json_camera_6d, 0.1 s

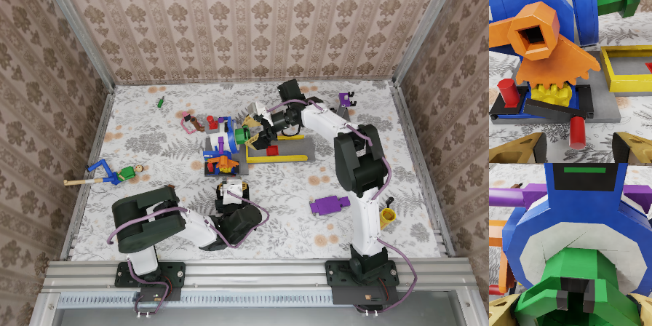R 9 -92 982, -89 32 32, -12 -85 51, 62. L -36 69 968, -2 -72 69, 100 -4 -1, 42. Camera 948, -3 -49 -87
{"right": {"position": [0.009, -0.092, 0.982], "rotation": [-0.435, -0.417, -0.798, -0.123, -0.850, 0.512], "gripper": 0.062}, "left": {"position": [-0.036, 0.069, 0.968], "rotation": [-0.030, -0.693, -0.720, 0.999, -0.036, -0.007], "gripper": 0.042}}

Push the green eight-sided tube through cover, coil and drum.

{"right": {"position": [0.007, -0.093, 0.979], "rotation": [-0.437, -0.405, -0.803, -0.115, -0.860, 0.497], "gripper": 0.022}, "left": {"position": [-0.036, 0.069, 0.968], "rotation": [-0.031, -0.693, -0.720, 0.999, -0.037, -0.007], "gripper": 0.042}}
